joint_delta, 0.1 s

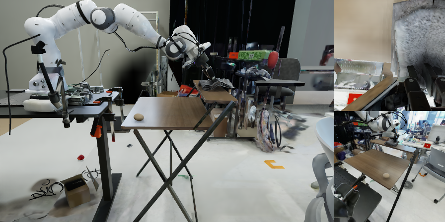R joints 3 69 -6 -55 -3 159 1, 917 -9 179, 58 -7 -81, -2 99 -10, 15. Camera 697 -1203 357, -4 96 -28, 100 4 0

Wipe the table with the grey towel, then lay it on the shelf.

R512456453436545462650485
